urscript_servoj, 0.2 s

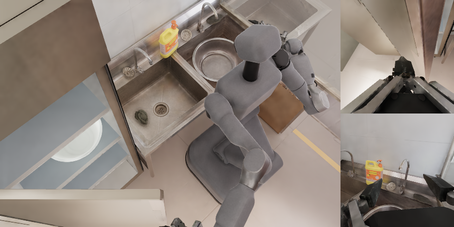R joints -119 79 94 137 47 -1 -46, 304 -338 287, 94 35 -1, 34 -91 23, 87. L joints -13 75 77 -62 -74 -30 71, -250 756 264, 68 46 -57, 26 -88 -40, 0. Camera -335 768 1673, 32 -26 -91, -63 -77 0
servoj([-2.0771, 1.3705, 1.6425, 2.3995, 0.8191, -0.0145, -0.8113]) # right
rq_move(3) # right
servoj([-0.2184, 1.3124, 1.3477, -1.0769, -1.2891, -0.5255, 1.2308]) # left
rq_move(255) # left

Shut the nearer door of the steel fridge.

rq_move(0) # right
servoj([-0.2230, 1.3458, 1.3225, -1.1575, -1.2805, -0.4964, 1.2401]) # left
